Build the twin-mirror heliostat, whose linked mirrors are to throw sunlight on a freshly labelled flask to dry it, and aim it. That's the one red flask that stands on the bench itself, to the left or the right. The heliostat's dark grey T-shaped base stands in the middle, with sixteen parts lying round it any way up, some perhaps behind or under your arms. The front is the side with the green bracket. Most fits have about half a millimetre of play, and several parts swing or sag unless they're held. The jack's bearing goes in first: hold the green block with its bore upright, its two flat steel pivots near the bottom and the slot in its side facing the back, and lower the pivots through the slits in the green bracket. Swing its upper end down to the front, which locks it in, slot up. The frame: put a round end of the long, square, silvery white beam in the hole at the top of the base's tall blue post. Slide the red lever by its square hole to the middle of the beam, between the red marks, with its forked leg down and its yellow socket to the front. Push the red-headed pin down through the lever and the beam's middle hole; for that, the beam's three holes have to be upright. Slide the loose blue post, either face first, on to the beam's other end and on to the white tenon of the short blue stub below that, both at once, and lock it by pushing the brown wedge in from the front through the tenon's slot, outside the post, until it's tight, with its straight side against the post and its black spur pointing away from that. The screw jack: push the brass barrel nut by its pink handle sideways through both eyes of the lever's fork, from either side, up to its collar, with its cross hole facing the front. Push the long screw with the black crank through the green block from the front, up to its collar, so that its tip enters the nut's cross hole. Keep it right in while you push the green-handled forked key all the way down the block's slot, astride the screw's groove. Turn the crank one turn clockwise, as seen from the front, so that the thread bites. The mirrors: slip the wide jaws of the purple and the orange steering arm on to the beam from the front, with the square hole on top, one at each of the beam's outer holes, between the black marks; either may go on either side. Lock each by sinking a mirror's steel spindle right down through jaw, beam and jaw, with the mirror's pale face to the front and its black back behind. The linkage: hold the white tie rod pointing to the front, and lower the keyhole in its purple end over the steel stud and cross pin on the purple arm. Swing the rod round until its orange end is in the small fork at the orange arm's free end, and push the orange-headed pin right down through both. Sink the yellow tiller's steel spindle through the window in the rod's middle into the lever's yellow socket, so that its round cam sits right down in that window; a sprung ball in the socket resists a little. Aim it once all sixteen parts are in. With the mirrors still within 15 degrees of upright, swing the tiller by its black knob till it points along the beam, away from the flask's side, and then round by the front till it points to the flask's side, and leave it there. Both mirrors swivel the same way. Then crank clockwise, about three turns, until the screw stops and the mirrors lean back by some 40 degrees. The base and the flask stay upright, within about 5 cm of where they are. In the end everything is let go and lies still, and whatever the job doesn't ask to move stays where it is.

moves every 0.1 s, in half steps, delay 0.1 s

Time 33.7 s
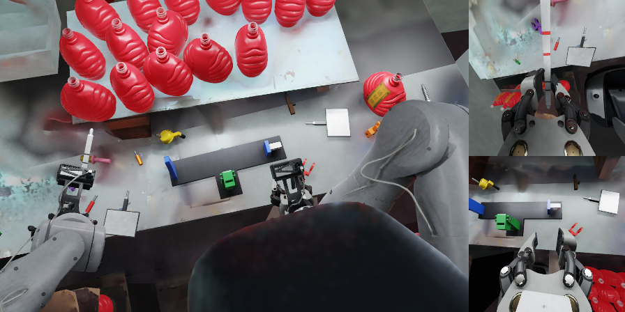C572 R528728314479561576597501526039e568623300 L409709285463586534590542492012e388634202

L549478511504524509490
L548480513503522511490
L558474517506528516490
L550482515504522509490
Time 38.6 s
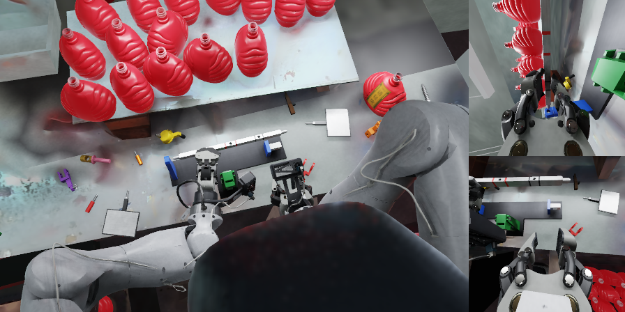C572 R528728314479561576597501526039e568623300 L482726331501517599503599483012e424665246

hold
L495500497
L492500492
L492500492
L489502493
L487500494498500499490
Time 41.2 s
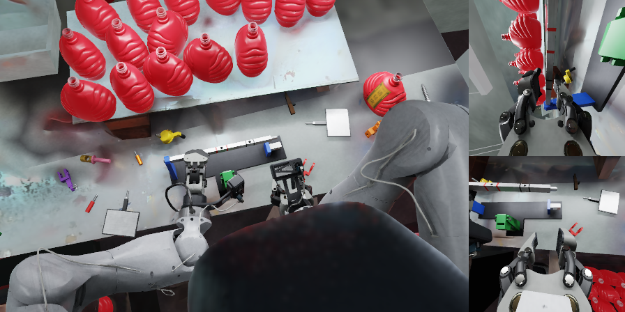C572 R528728314479561576597501526039e568623300 L475727329500517598503598483023e419664244

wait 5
R502502499499488489500 L501494473
R505504497497476479500 L500490446
R506500502500476477500 L494494428
R505500503501480480500 L484498426
R504500501500482484500 L482498433e462510449
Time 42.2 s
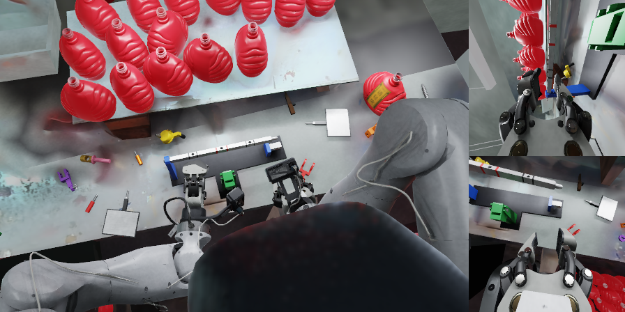C572 R528729313477566572592490539039e565618299 L474724319500516599503599484023e415664240

R504500501500482484500 L480500435e460514440
R506500502498482483500 L472500433
R504500501498482483500 L471500430
R503498503501490490500 L481500454
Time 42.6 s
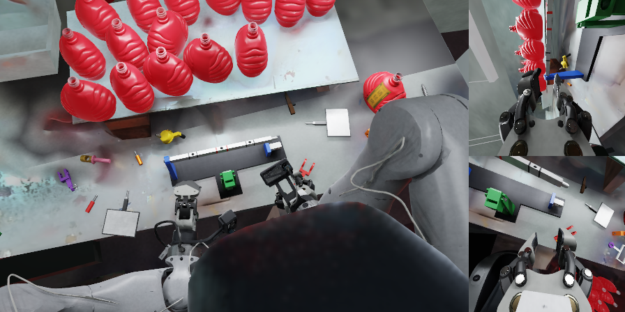C572 R529730313476570568584480551039e561614297 L470723306500516599503599484023e408665230

R503498503501488490500 L482502452e474508441
R504502501500484485500 L478496441e468508425
R505500503501482482500 L468504425
R501500502501488488500 L481500454
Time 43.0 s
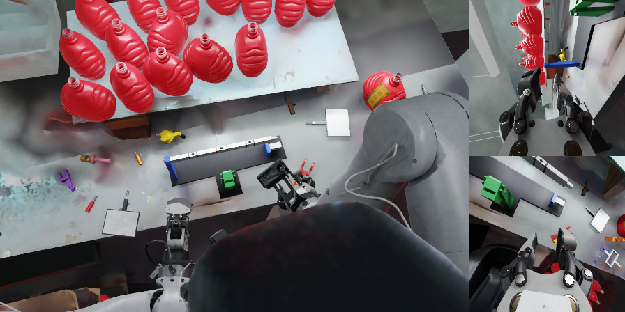C572 R530731313476572565576473559039e558610296 L466723295500517599503599483023e403665220

R503498503501488490500e493488494 L481500454
R504500501500484485500e490484491 L478494442e477492432
R505500503500484484500 L471500428e474490419
R501500502501490490500 L478502451
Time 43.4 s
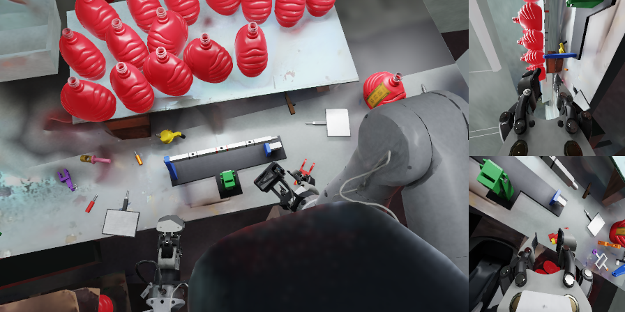C572 R531731313476575562567467566039e555608294 L461722284501516599503599484023e399664211

R503498503501490490500 L481500454
R503500503500484485500 L477494444
R503500505500484485500 L474502435e485480440
R503500505501488490500 L482502452e490484446
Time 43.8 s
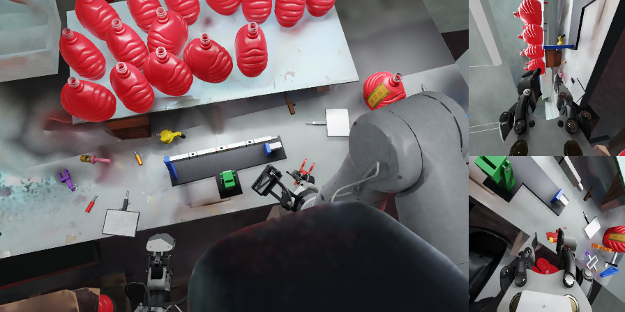C572 R531732312478578559558462572039e551605291 L457721274500516599503599484023e396661202

R503500503500484484500 L490502477
R506502502498476477500e485484486 L498498493
R503500505498472475500e487482486
R509500506500474475500
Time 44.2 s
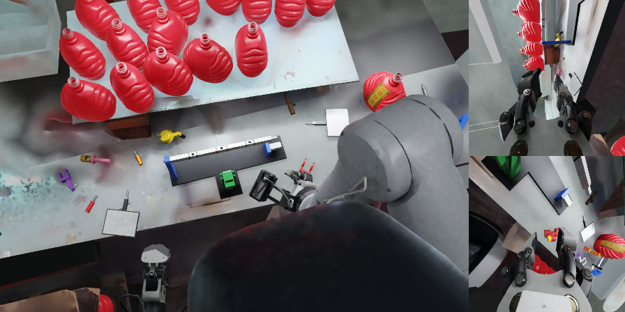C572 R532733312480582554541457580039e546602288 L455721269500517598503598483023e395660196

R505500505500474475500
R505502503499472473500e483488485 Le501500482
R505500505499472473500e494490490 Le501500480
R503500505500476477500
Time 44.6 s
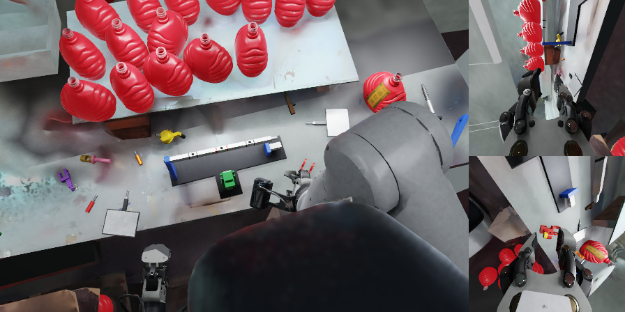C572 R534734312487586549515453587039e541600284 L455721269500517598503598483023e395660195

R501500502498474477500
R505502503498472475500e485494488
R504500507500472475500e497496495
R501502502498474477500
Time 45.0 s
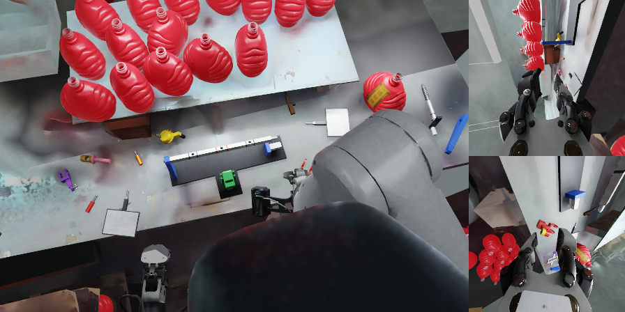C572 R536734312493589546489454588039e537599281 L455721269500517598503598483023e395660194

R502502501498472475500
R505502505500472475500e489500493 Le502500484
R505502505498472475500e501500502 Le503500482
R502504499496476476500
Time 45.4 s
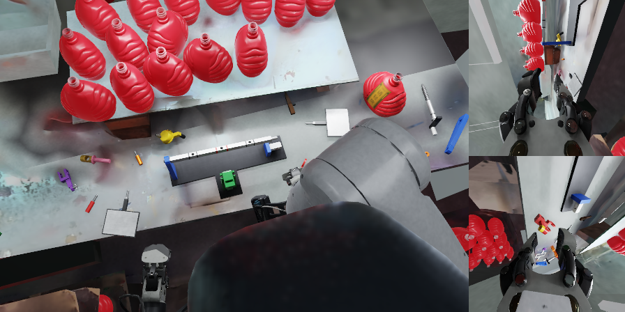C572 R537735312501590544463459584039e534599278 L455721269500517598503598483023e396660192

R501504498498474477500
R502504501498472475500e494506498
R505502503499472473500e506506508
R502506499495476478500
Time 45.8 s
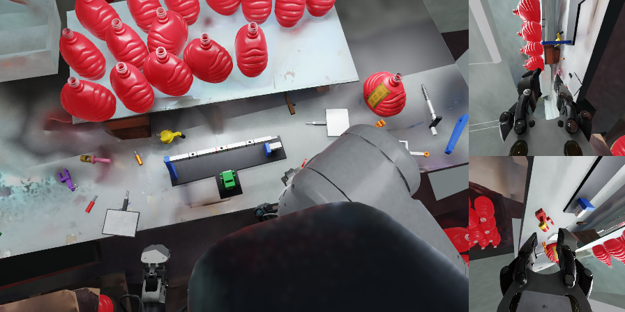C572 R539735312510589544441470575039e531600276 L455721269500517598503598483023e396660192

R501506496496474476500
R504506499498472475500e495512503
R504506499498472475500e503512511
R503508495496476476500
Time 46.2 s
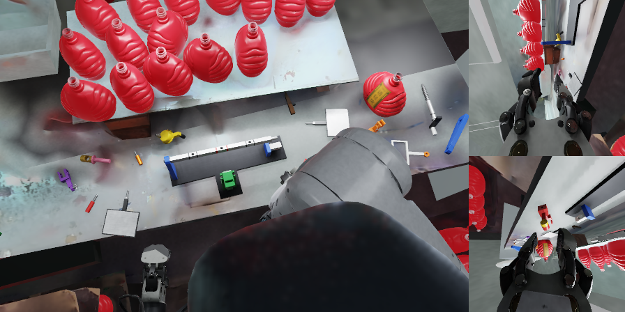C572 R540736312518588545423484562039e530601276 L455721269500517598503598483023e396660191

R501508496496474476500 Le502500486
R502506499496472476500e501514511 Le502500486
R501506496497486487500e507510512
R497504495
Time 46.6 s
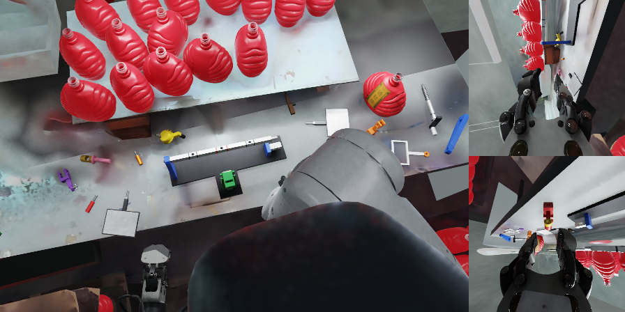C572 R542737312525585547412500548039e529604277 L455721269500517598503598483023e396660190

R497502497
hold
hold
hold
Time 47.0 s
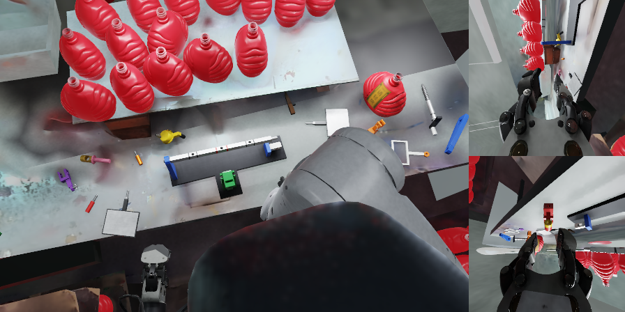C572 R541737312525585546412500547039e530604277 L455721269500517598503598483023e396660190

hold
hold
R502514507
R505524512
R509524513e533524540
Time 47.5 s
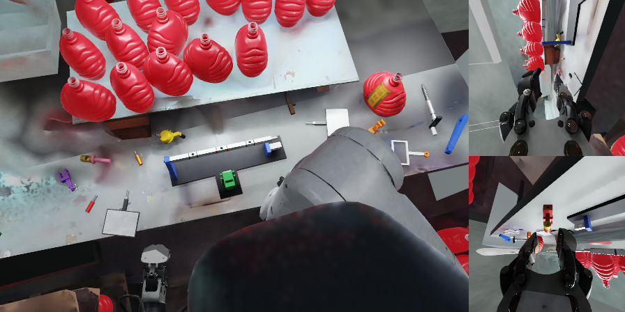C572 R541738313525585546412500548039e530605279 L455721269500517598503598483023e396660190

R506518510e544520545
R505518505
R503516505
R503510505e536514528
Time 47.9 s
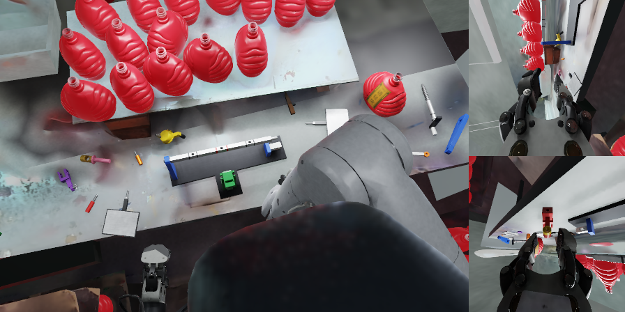C572 R542742315525585546412500548039e536609285 L455721269500517598503598483023e396660190

R505510505e547516535
R504514501
R503514503
R501508504500498500461e523512516
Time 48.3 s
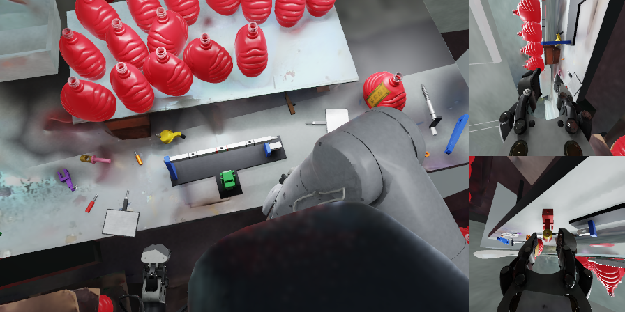C572 R543744316525585546412500548039e541612289 L455721269500517598503598483023e396660190

R503504503500498500461e521508514
R501504498499502502474
R501502498499500502483
R499502498498500501483
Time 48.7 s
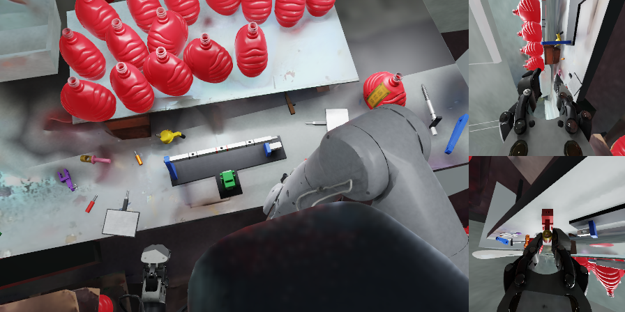C572 R543745317525585547412500547017e544613291 L455721269500517598503598483023e396660190

R499502498498500499483
hold
hold
hold
